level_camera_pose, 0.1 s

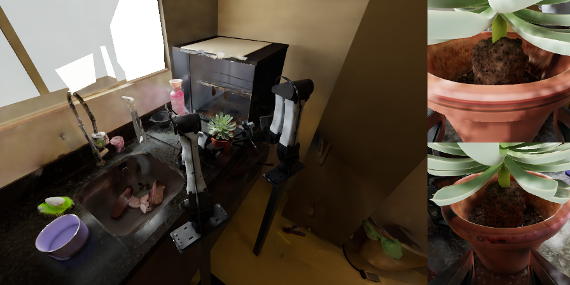R 110 596 772, -97 22 5, 6 2 100, 49. L 13 612 760, 81 6 58, 58 -2 -81, 94. Camera 661, 0 62 79, 100 0 0
R527649443403522505506502600049 L503653440581506558558498419094

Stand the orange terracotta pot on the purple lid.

R527648444403522505506501600048 L504653440582505557557498418074
